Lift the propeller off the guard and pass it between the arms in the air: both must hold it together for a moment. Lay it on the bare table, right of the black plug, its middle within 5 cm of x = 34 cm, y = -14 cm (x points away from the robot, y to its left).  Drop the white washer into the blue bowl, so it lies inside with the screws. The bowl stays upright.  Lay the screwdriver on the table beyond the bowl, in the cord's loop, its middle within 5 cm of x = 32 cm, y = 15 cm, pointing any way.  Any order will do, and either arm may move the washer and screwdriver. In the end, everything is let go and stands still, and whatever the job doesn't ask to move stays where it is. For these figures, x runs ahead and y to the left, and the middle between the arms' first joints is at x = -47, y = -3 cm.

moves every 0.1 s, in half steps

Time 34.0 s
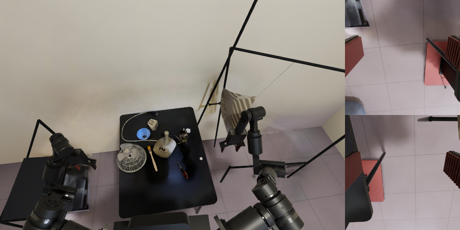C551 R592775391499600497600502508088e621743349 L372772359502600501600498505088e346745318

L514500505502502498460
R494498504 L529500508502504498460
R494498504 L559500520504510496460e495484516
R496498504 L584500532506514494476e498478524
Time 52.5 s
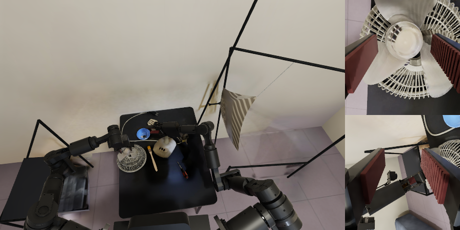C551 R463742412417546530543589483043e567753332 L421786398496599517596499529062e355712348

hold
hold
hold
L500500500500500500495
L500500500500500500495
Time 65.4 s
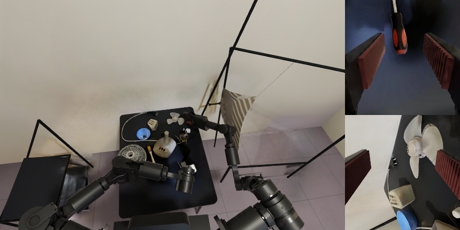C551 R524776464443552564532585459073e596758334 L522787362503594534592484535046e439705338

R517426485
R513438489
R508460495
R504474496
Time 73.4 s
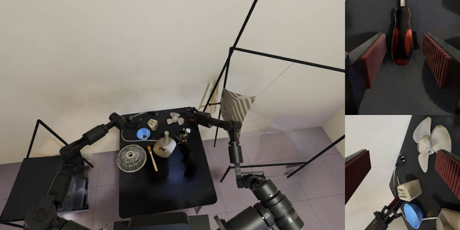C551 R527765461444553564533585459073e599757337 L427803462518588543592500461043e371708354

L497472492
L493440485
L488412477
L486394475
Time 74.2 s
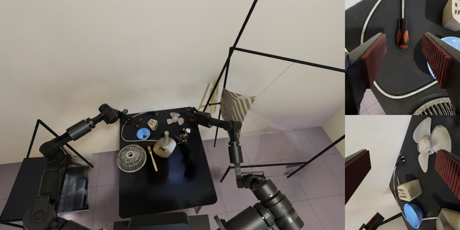C551 R527765461444553564533585459073e599757337 L423773454518588543592500461043e357696352

L496468494
L498486496
L498496500
hold
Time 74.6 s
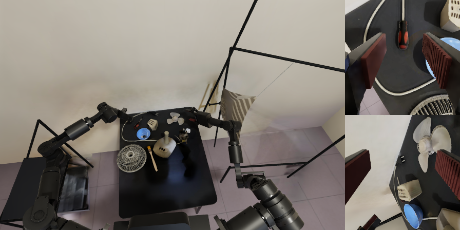C551 R527765461444553564533585459073e599757337 L423769453518588543592500461043e355696352

hold
hold
hold
hold
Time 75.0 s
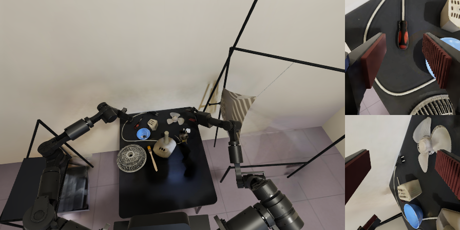C551 R527765461444553564533585459073e599757337 L423769453518588543592500461043e355696352

hold
hold
hold
hold
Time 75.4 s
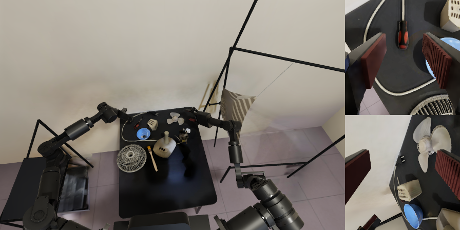C551 R527765461444553564533585459073e599757337 L423769453518588543592500461043e355696352

hold
hold
hold
hold
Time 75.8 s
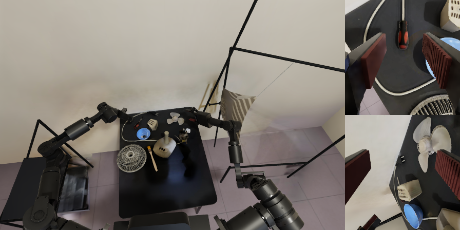C551 R527765461444553564533585459073e599757337 L423769453518588543592500461043e355696352

done
